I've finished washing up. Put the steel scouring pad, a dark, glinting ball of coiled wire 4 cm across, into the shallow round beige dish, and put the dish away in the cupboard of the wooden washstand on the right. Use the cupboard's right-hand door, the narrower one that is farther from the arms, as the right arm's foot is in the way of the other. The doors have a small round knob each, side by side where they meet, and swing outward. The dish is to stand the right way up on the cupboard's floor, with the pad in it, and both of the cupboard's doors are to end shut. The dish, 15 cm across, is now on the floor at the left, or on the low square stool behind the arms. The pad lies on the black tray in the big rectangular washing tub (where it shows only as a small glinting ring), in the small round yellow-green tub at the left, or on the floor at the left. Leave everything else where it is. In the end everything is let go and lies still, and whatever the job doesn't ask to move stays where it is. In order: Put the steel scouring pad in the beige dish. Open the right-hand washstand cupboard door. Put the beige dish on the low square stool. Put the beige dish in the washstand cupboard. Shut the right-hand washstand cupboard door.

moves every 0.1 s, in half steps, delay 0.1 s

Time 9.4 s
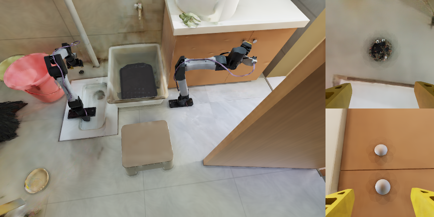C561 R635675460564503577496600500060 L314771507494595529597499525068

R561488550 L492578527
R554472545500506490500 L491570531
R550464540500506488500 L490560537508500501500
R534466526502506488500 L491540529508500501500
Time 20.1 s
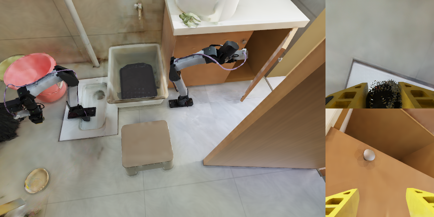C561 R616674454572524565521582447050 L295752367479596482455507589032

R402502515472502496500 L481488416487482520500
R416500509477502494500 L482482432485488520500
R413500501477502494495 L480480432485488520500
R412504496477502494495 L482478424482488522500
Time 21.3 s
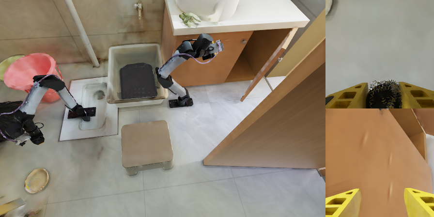C561 R581673456572535560529564429046 L297767336483596477430505571032

R395506488485482492500 L482464394474482522500
R406504495489480492500 L484460410477484521500
R411506488491480493500 L482458408477484521500
R424506478493488493500 L483456402475484520500
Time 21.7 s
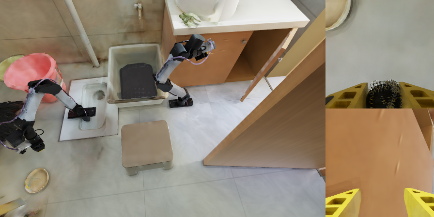C561 R568673457566536566539559429046 L298772326484595474423504564032

R418506483491480493500 L487462391475480520500
R428504485493484493500 L486458407477484519500
R431504485493478493500 L486458407475484518500
R433508491495470493500 L487456401475482518500
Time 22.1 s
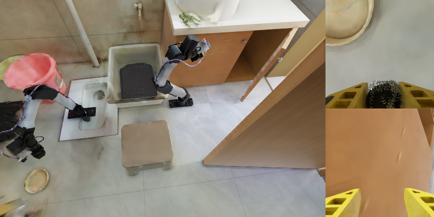C561 R561673455563536568544556430046 L299776316484594471418504557032

R431510491495466493500 L491460391475480520500
R443506487497476491500 L491456405475484518500
R454504485497480491500 L491454416475486516500
R462504484497482491500 L486448423475488516500
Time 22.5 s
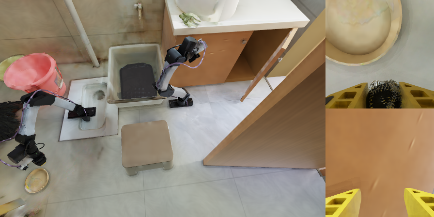C561 R552673456551537578556555438046 L301781304485593468412502547032

R466504485497484491500 L484446423475490516500
R470504483499486492500 L489446427475490514500
R472502484499490492500 L488444435475492514500
R474502484501490492500 L487440441476494512500
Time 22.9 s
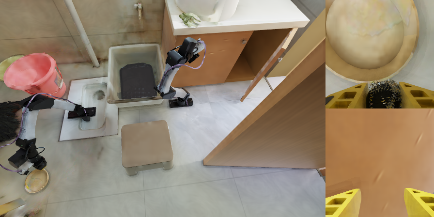C561 R550674456545537581561553441046 L301783299485593465410501543032

R476504484501492494500 L486438445478494513500
R476504484501492494500 L486438445478496513500
R478504484501492494500 L486438445478496513500
R480504485501492494500 L488440448478496511500
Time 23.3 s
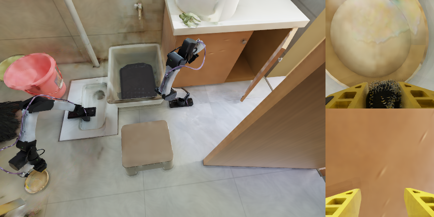C561 R548674455542537583564553445046 L302785295485592464408500540032

R482504487501494494500 L485438451478496511500
R484504485 L484434457478498511500
R486502486 L484432459478498511500
R486502488 L486430461478500509500
